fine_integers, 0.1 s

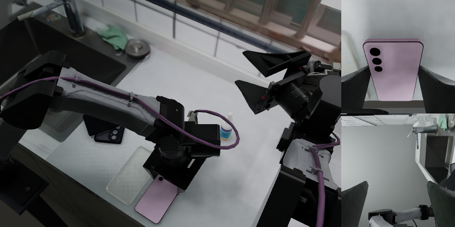R 423 -114 264, 48 88 0, -1 0 -100, 87. L 206 -55 16, 12 0 -99, 0 -100 0, 68. Camera -59 -235 769, 48 31 -82, 55 -84 0
42331,-11400,26411,-15359,4005,-3851,8690,20614,-5515,1574,31333,25,1882,6833

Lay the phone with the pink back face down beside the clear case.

42329,-11402,26428,-15357,4001,-3855,8684,20693,-5671,1826,31256,37,1933,2800
